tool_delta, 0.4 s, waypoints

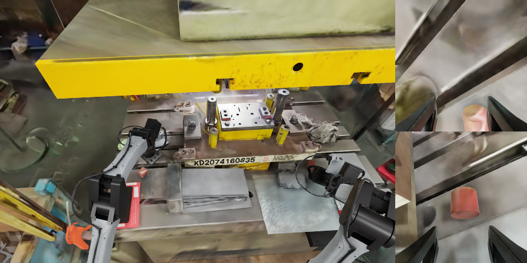R 520 826 504, 0 58 81, 93 29 -21, 53. L -233 807 565, -19 94 29, 75 33 -57, 53. Camera 870, -1 74 67, 100 1 0

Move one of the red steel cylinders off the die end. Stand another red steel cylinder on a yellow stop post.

R511508513499502496499 L462505481487494481504
